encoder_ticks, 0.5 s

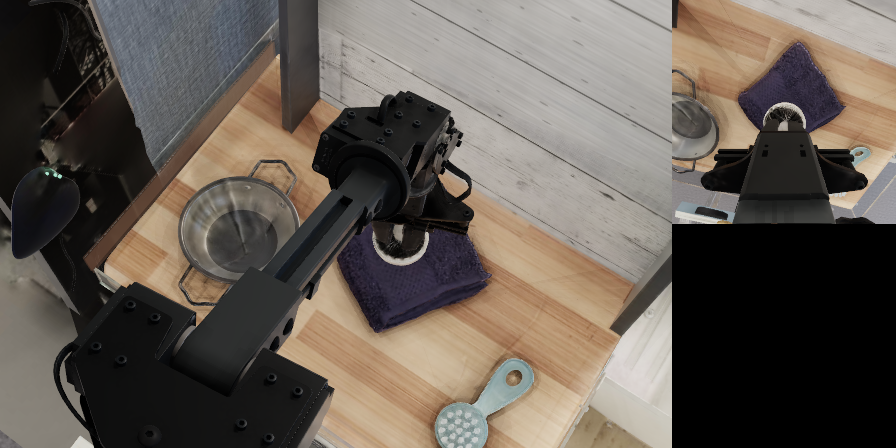R joints 7 18 11 1 61 -15, 341 40 74, 0 0 -100, 33 -94 0, 12. Camera 61 -91 764, 34 23 -91, 57 -82 0
2129,2258,2172,2064,2739,1879,12

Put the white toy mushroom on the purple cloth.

2124,2286,2181,2060,2701,1881,0
